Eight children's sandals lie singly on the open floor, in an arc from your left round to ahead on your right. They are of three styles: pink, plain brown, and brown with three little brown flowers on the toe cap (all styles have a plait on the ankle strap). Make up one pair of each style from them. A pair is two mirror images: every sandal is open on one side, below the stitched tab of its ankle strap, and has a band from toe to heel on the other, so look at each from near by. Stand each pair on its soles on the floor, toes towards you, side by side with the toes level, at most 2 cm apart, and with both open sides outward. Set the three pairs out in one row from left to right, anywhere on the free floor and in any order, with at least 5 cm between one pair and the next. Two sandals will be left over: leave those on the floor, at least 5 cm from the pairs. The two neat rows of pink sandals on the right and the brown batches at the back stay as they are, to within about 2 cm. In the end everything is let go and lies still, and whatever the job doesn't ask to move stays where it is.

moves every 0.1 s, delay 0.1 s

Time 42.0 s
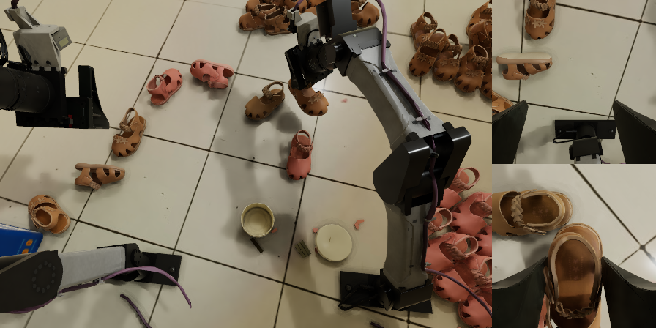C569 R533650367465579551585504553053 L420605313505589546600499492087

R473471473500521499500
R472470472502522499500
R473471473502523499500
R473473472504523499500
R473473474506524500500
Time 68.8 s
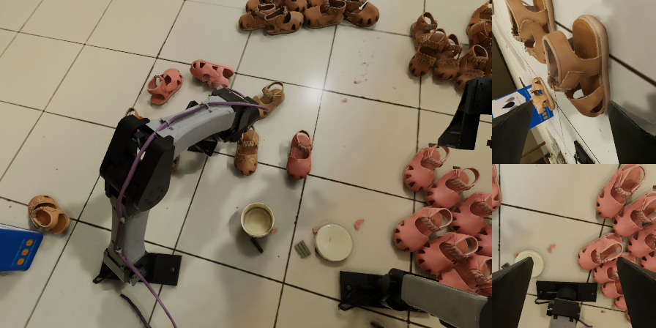C569 R595605298501588548600502494086 L449660329424555533553583483076

L488445509499492485511
L477457510494491482506
L473470510490492480500
L475485508486495479500
L477494506485498478500
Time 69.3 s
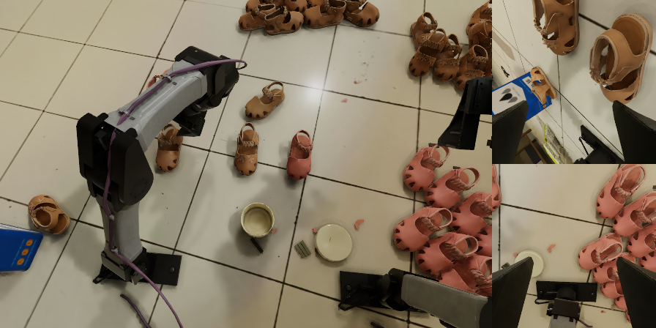C569 R595605298501588548600502494086 L440646334430569519568572486087

L478498507486501476500
L479500508488502474500
L479499511491504473500
L480498513494505472500
L479498515498507471500
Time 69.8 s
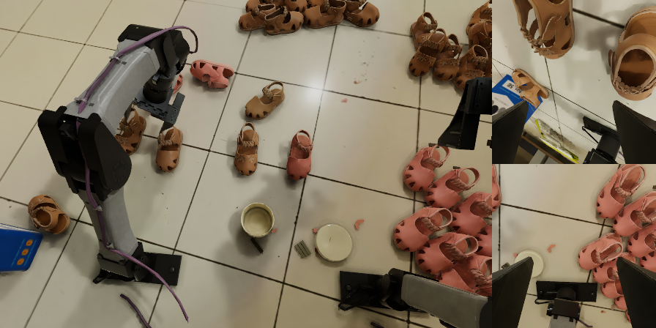C569 R595605298501588548600502494086 L426648336452588500586547480087

L479498517500508470500
L480495516503509472500
L484493516506510475500
L489493515507510479500
L494490514508510482500
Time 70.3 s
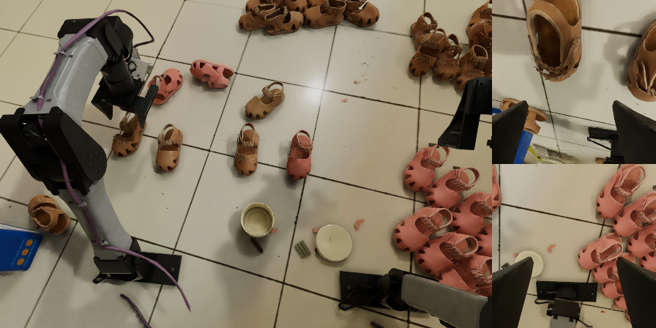C569 R595605298501588548600502494086 L413651340481598498596518477087

L496488513509509485500
L498487513509507488500
L499486511509506490500
L499485511509505492500
L498485511509504493500
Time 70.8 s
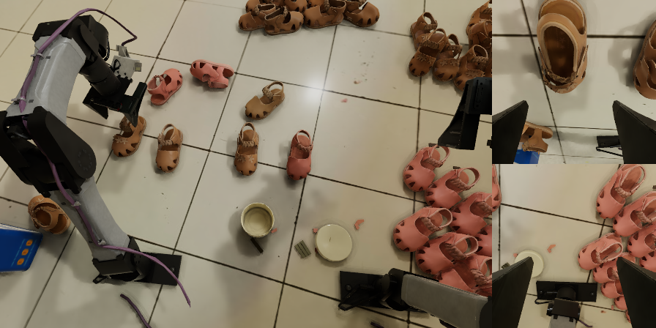C569 R595605298501588548600502494086 L408652342496600502596504472087

L498485510508504493500
L497484510509504493500
L500484510508503494500
L503484509507503496500
L505484509507503497500
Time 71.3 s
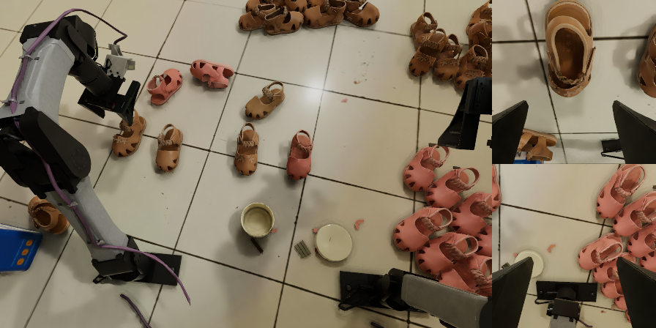C569 R595605298501588548600502494086 L405652343502600505596500471087

L505486508506502498500
L505486507506502498500
L505486507506502498500
L505486507506502498500
L505486507506501498500
L505486507506501498500
L505486507506501498500
L505486507506501498500
L505486507506501498500
L504486507505501498500
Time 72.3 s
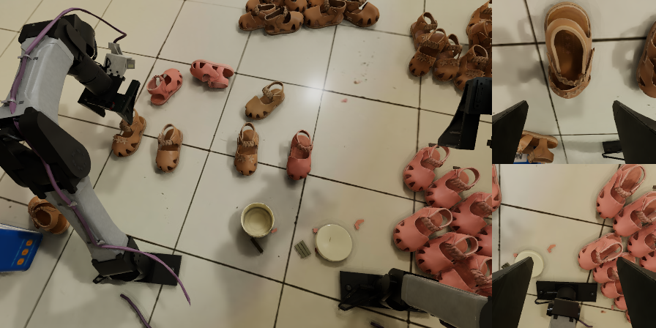C569 R595605298501588548600502494086 L406652344503600507595499470087

L503488505504501499500
L502491502503501500500
L502495499
L502496499
L502497499
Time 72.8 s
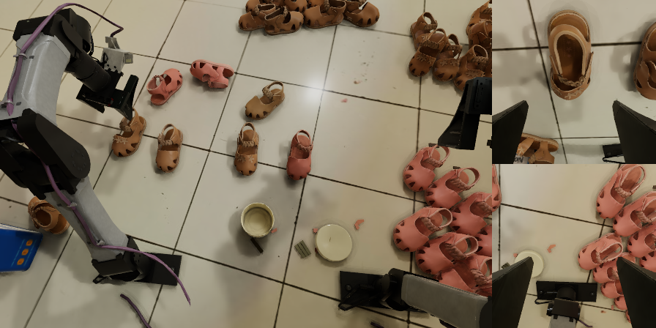C569 R595605298501588548600502494086 L406650346504599511595499469087

L502498499
L502498499
L502498499
L501499498
hold
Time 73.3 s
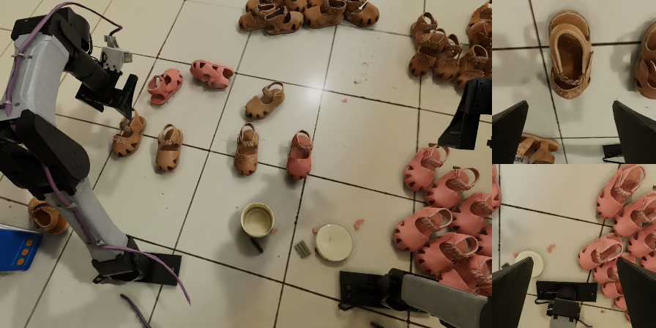C569 R595605298501588548600502494086 L406649346504599511595500469087

L502500499
L502501499
L502501499
L501501498
L501510502499499499500
L500519505499497499500
L502531504498497499500
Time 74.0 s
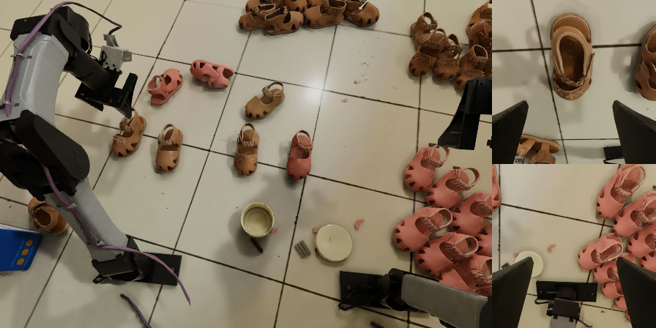C569 R595605298501588548600502494086 L406649347504599514595501469087

L503542499495498499500
L504544495494498499500
L504542495494498499500
L504538494493498499500
L504535494493498499500
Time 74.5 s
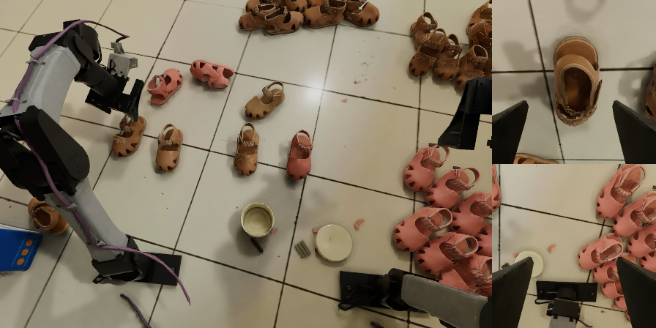C569 R595605298501588548600502494086 L405659350503599517595502470087

L503533494493498499500
L503532493493498499500
L503529492492498499500
L503527491492498499500
L503526491492498499494
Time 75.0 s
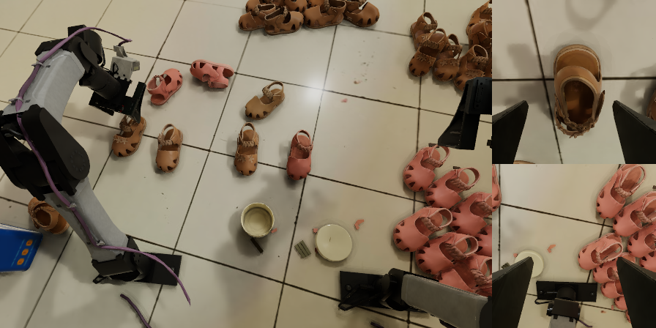C569 R595605298501588548600502494086 L405662351503598518595502470087

L503525491492498499494
L503524492492498499487
L503524492492498499487
L503524492492498499487
L503523492493499499487
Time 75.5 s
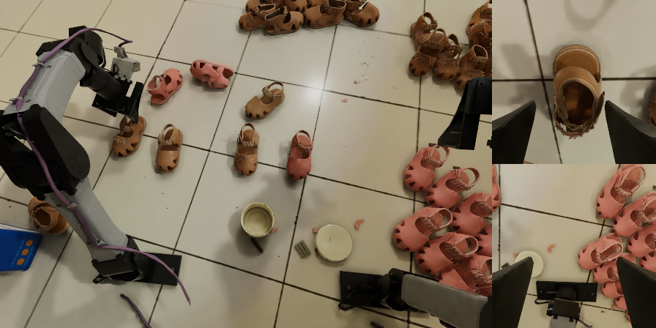C569 R595605298501588548600502494086 L405663351503598517596502471069

L503523492493499499487
L502521492493499500487
L500520493493499501487
L498520493493499501487
L497520494494499502487
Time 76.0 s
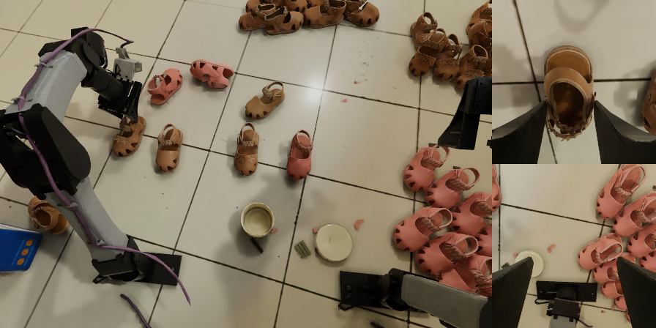C569 R595605298501588548600502494086 L407663350506598517596499471047

L497519494494499502487
L497519494494500502487
L496519494494500502487
L497519494494500502494
L497519494494499502494
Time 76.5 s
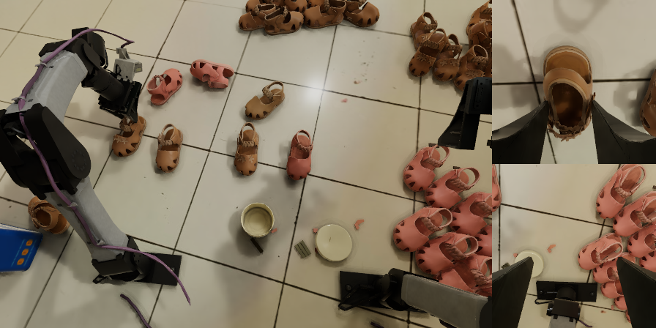C569 R595605298501588548600502494086 L407664350506598517596499471043

L497503497496499502494
L496487500497499502504
L498464502500499503500
L499448506504499503504
L506442503506499503504
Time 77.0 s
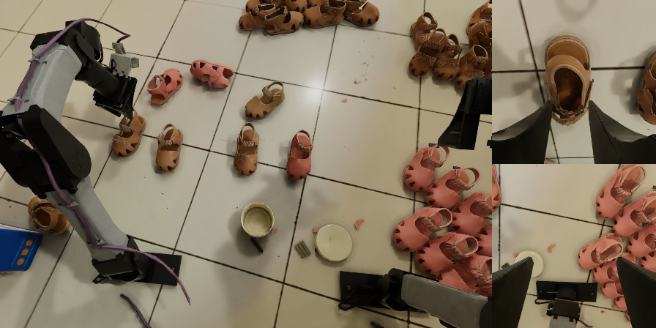C569 R595605298501588548600502494086 L407656350506599515596499471037

L513438499507498503500
L527456495505498502504
L537469494505497502504
L539481490502496501504
L539493487499495500504
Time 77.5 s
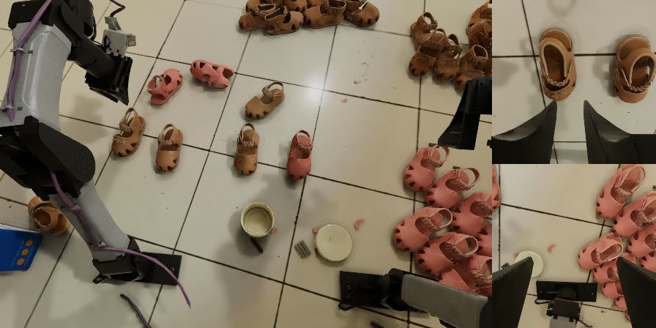C569 R595605298501588548600502494086 L416639350505598521596501471026

L538503485497494500504
L539509485497493501504
L527506489498494501504
L527503489498494501504
L530503490499494501504
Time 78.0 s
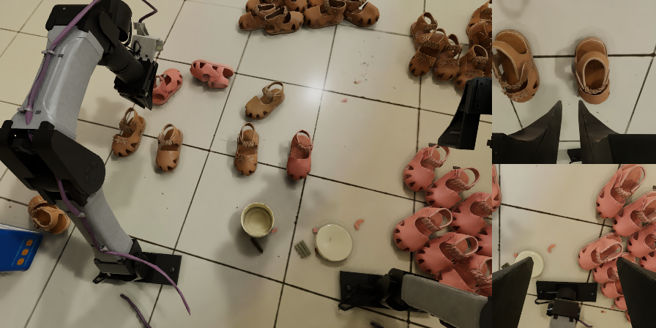C569 R595605298501588548600502494086 L432641346506598517596499473015

L536505489499494502504
L528503490499495502504
L527503490499494502504
L529505491499493502504
L535508490499493502504
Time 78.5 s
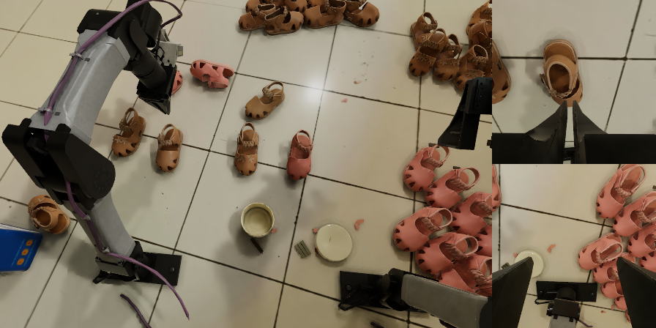C569 R595605298501588548600502494086 L446644343505599515597498477005

L527507491499495502504
L527509491498495502504
L529512492498494503500
L535515491497494503500
L528515494497495503500
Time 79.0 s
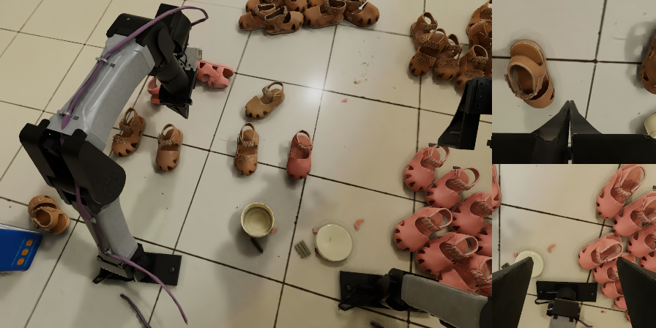C569 R595605298501588548600502494086 L459645339505599515598498480000

L526520496497494503500
L528522497498494503500
L532523497499494504500
L525520496498496504500
L515524498498496504500
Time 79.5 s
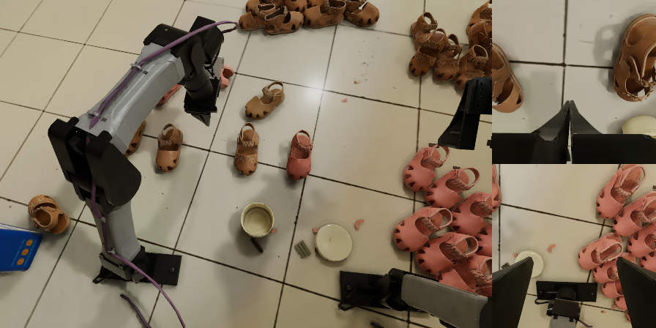C569 R595605298501588548600502494086 L472650336504599512598498483000

L509524502500496503500
L505526501500496504500
L504529494497497505500
L502524494497498505500
L500523495497498505500
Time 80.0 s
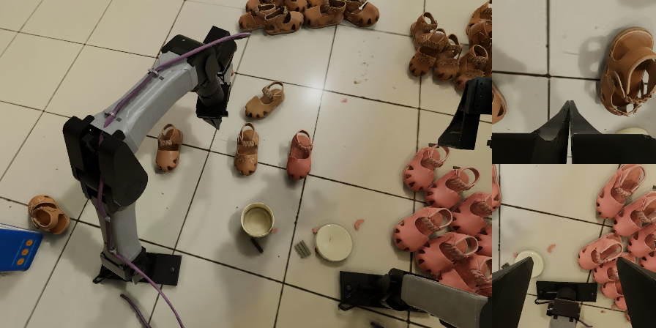C569 R595605298501588548600502494086 L477655337505599515599497486000

L498523496497499505500
L497524495497499505500
L497524495497499505500
L497524495497499505500
L498522495497499505500
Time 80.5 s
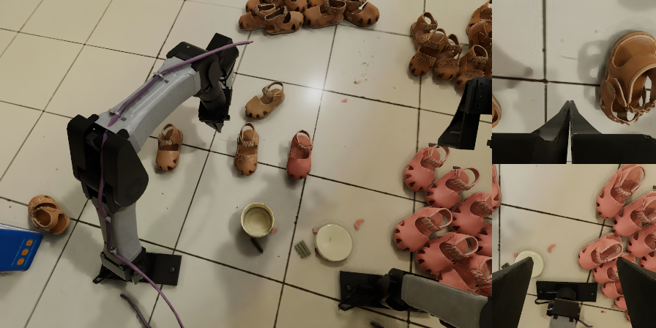C569 R595605298501588548600502494086 L478659336505599514599497486000

L497519495497499505500
L497517495497499505500
L497515496497499504500
L497515496497500504500
L497515496497500504500
L497515496497500504500
L497515496497500504500
L497515496497500504500
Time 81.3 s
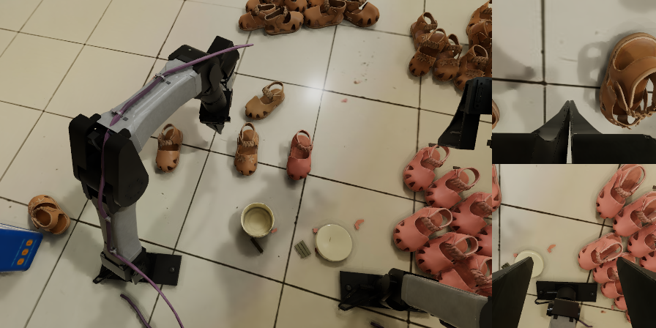C569 R595605298501588548600502494086 L478661336504599514599497487000

L497513497498500504500
L499507498499500503500
L500502500
hold
hold
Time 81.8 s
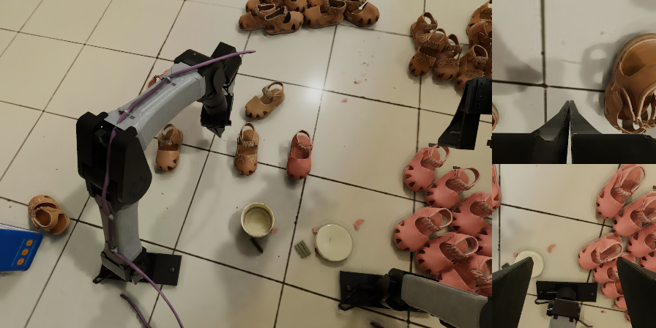C569 R595605298501588548600502494086 L477664335501599511599500486000

hold
hold
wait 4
L488482504
L475466506500501500500
L465466511502503499500
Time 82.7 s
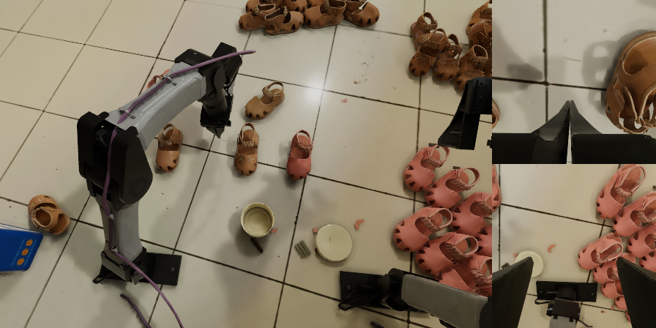C569 R595605298501588548600502494086 L476663334500600510599502486000

L456473516504503498500
L452476513503504498500
L452475508503506497540
L453476505503507497540
L453478503502507497540
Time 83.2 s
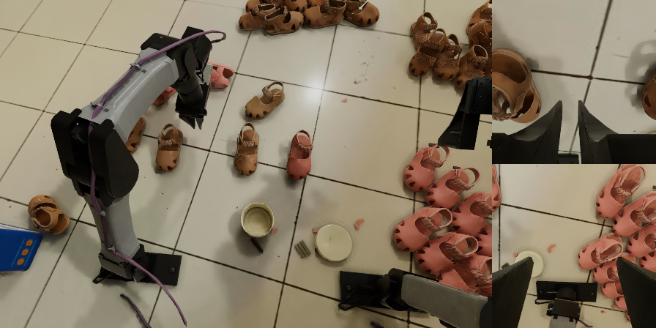C569 R595605298501588548600502494086 L460658340498600510599503486028

L468482499501506497540
L469484499501506497540
L466483500502506497521
L457481502502506496505
L467481500502505497500
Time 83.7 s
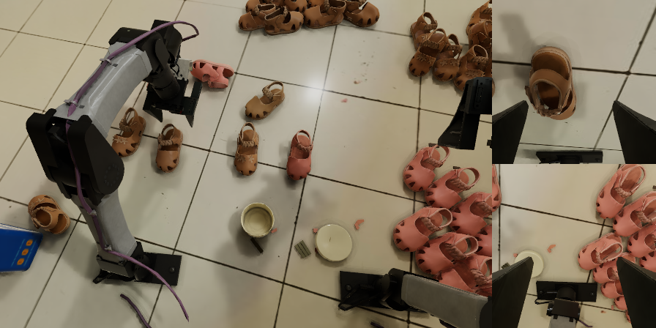C569 R595605298501588548600502494086 L445656342499600509598503482087

L468480501503506497500
L467479504505506496500
L460477508505506496500
L469477507506505496500
L470478508506506497500
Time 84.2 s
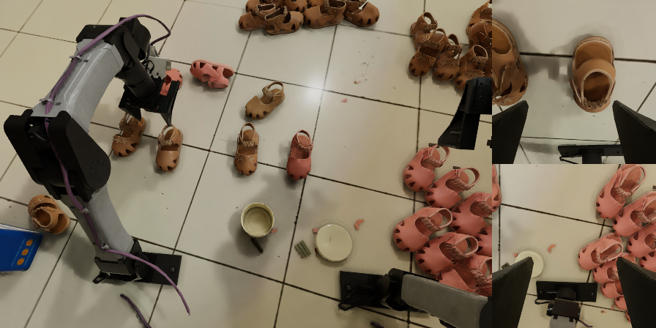C569 R595605298501588548600502494086 L430654343499600507598502480087

L468481507505506497500
L462480509505506497500
L468486507504505497500
L474492505502505497500
L480496503501505497500
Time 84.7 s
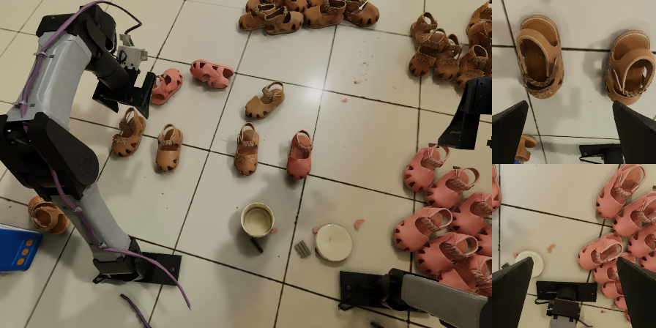C569 R595605298501588548600502494086 L417648345500599511597503477087

L480496504501505497500
L480495503502504497500
L483495503502503497500
L486496502502503497500
L488496502501503497500
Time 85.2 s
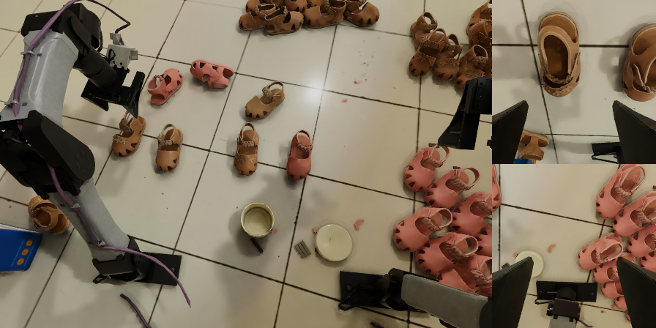C569 R595605298501588548600502494086 L410647346500599511597502474087

L489496502501503497500
L489496503502502497500
L489497502502502497500
L492497501502502497500
L494497501501502496500
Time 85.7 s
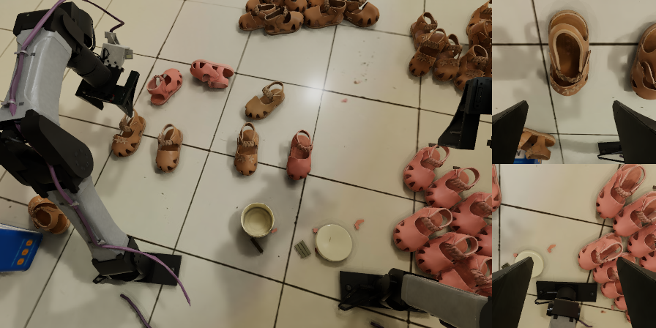C569 R595605298501588548600502494086 L407647346501599511596502473087

L497497501501501496500
L497498501502501497500
L497498501502501497500
L497498499501501497500
L497497499501501497500
L497498499501501497500
L497498500501501497500
L497498499501501497500
L497498500501500497500
L497498499501500497500
L497498500501500497500
L497498499501500497500
L497498499501500497500
L497497499501500497500
L497497499501500497500
L497497500501500497500
L497498500501500497500
L497498501502500497500
L497498500502500497500
L497498499501500497500
L497498499501500497500
L497498499501500497500
L497498499501500497500
L497506500501500497500
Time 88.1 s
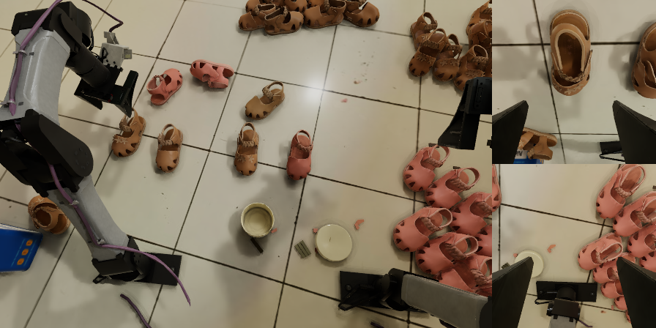C569 R595605298501588548600502494086 L407647346501599511596502472087

L498515501
L500523501
L501524498499500498500
L501526499
L502528500
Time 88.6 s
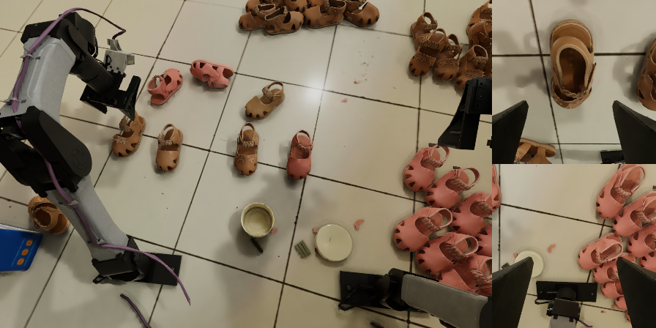C569 R595605298501588548600502494086 L406654348503599511596500473087

L502522499
L502519498
L502518500
L503519499
L503516498
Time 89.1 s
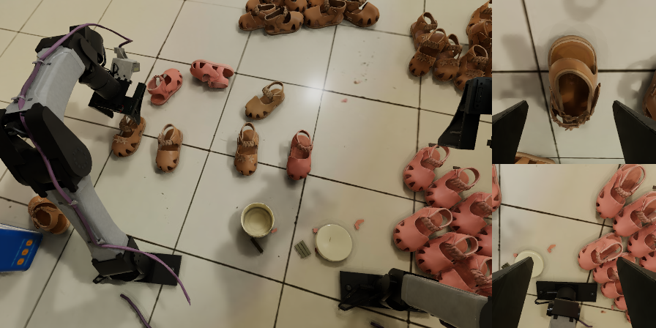C569 R595605298501588548600502494086 L406662349503599512596501473087

L503516497
L503516497
L503516498
L503516498
L503515498
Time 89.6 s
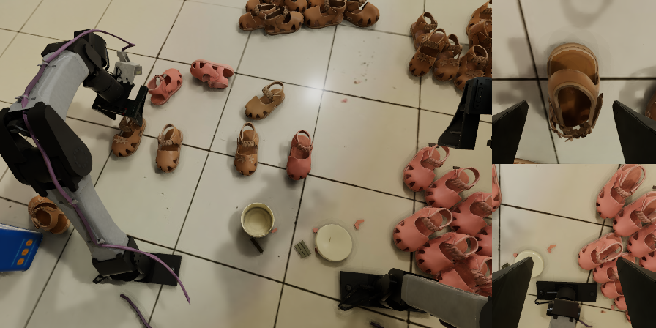C569 R595605298501588548600502494086 L406666349503599513596501473087

L504515497
L504513497
L504511497
L504509497499500499494
L504508497499500499494
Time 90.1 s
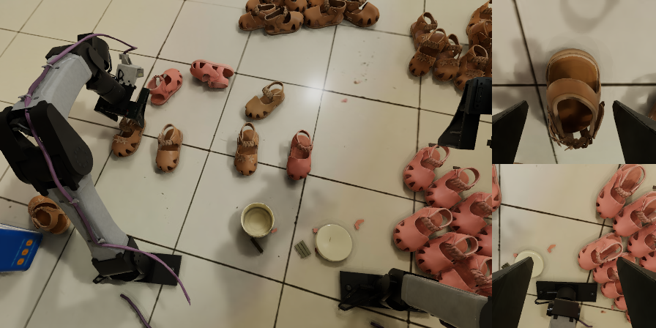C569 R595605298501588548600502494086 L405668349503599512596501473086

L504507497499500499487
L504506497499500499487
L504506497499500499487
L504506497499500499487
L503505498499500499487
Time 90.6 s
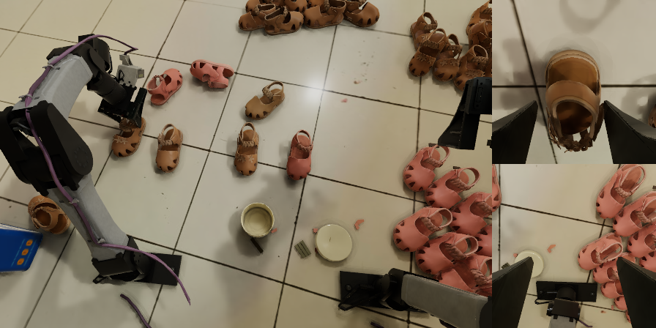C569 R595605298501588548600502494086 L406669349503599512596500472064

L503505498499500499487
L502504498499500500487
L502504498499500500487
L502504498499500500487
L502504498499500500487
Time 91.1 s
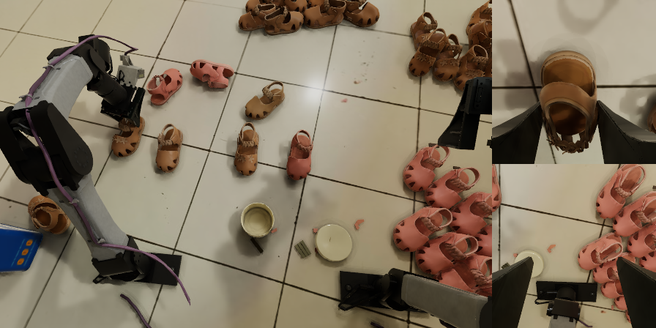C569 R595605298501588548600502494086 L406669349504599512596500472052

L502504498499500500494
L502504498499500500494
L501504498499500500494
L501503498499500500504
L500503497
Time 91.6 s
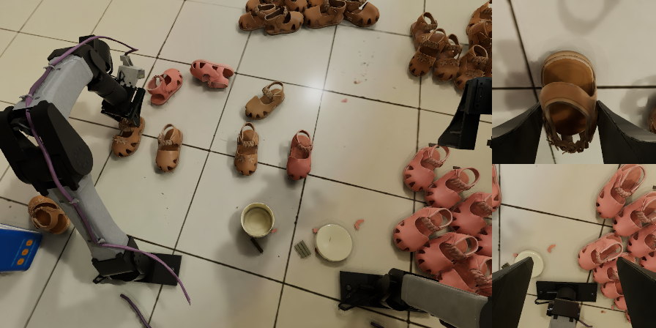C569 R595605298501588548600502494086 L406669349504599512596500472052

L500503498
L500502498
L501502498
L501502498
L500502498
L500502498
L500502498
L501502498
L500502498
L500502498
L500502498
L501502498
L501502498
L500502498
L500502498
L500502498
L500502498
L500502498
L500502498
L501502498
L501502498
L500501498
L500485501500499500500
L500469505502500500500
L501447508505499501500
L501431516510499501500
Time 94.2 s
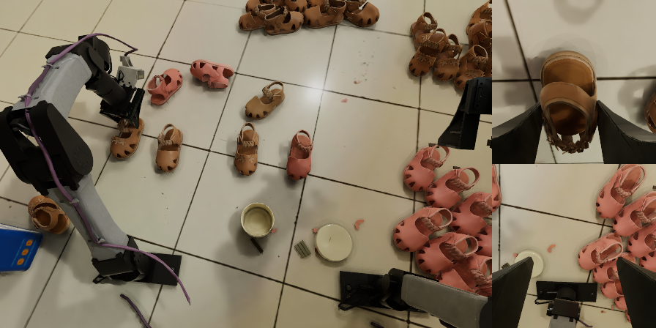C569 R595605298501588548600502494086 L406666347504600508596498473052

L508422514513499502500
L515420509513500502500
L529437502511499501500
L537452501511499501500
L540464497509498501500
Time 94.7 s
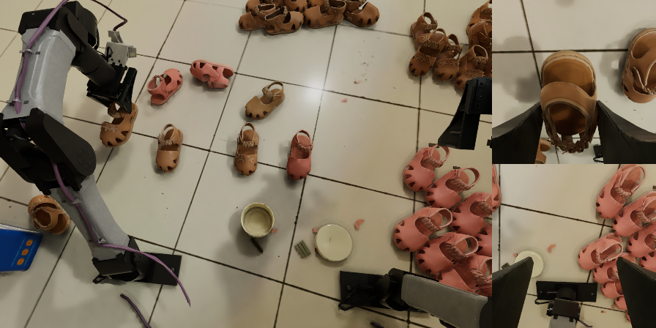C569 R595605298501588548600502494086 L412647348504599512596499473052

L540472493507497501500
L540480490506496500500
L540485491506496500500
L527483495506496500500
L528482496506496501500
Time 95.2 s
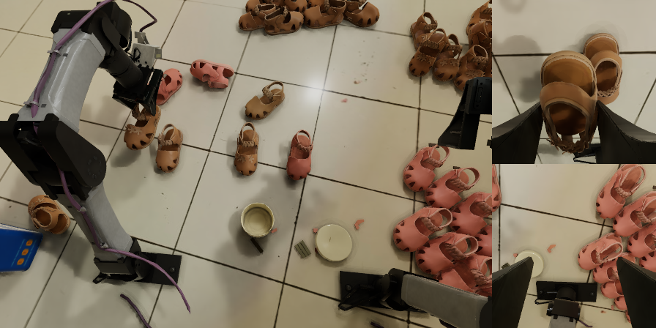C569 R595605298501588548600502494086 L429647345505599510596498473052

L531482496507496501500
L538485494506496500500
L530482496507497500500
L529482497507496500500
L531483497507496500500
